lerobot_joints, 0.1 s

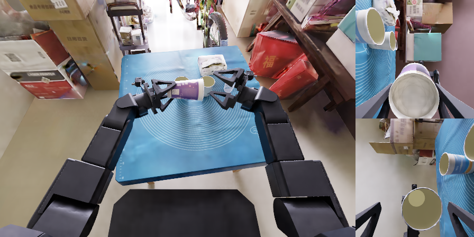R joints -14 9 3 -80 -96 -2 59, 598 -102 174, 50 87 -4, 2 -6 -100, 99. L joints 13 -11 -16 80 102 1 -47, 584 45 158, 49 -87 -4, 1 -4 100, 61. Torso joints 198. Base. Camera 219 25 588, 50 0 -86, 0 -100 0
{"right_j1.pos": -13.7, "right_j2.pos": 9.0, "right_j3.pos": 3.0, "right_j4.pos": -79.6, "right_j5.pos": -96.1, "right_j6.pos": -1.7, "right_j7.pos": 59.2, "right_grip.pos": 99, "left_j1.pos": 12.9, "left_j2.pos": -10.8, "left_j3.pos": -16.1, "left_j4.pos": 80.1, "left_j5.pos": 101.9, "left_j6.pos": 0.7, "left_j7.pos": -46.8, "left_grip.pos": 61, "t1.pos": 197.9, "forward.pos": 0.0, "left.pos": 0.0, "turn_left.pos": 0.0}

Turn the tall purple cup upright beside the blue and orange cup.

{"right_j1.pos": -13.1, "right_j2.pos": 8.2, "right_j3.pos": 2.8, "right_j4.pos": -79.5, "right_j5.pos": -96.7, "right_j6.pos": -1.4, "right_j7.pos": 58.9, "right_grip.pos": 100, "left_j1.pos": 13.1, "left_j2.pos": -10.6, "left_j3.pos": -15.9, "left_j4.pos": 79.5, "left_j5.pos": 102.6, "left_j6.pos": 0.5, "left_j7.pos": -47.2, "left_grip.pos": 59, "t1.pos": 197.9, "forward.pos": 0.0, "left.pos": 0.0, "turn_left.pos": 0.0}
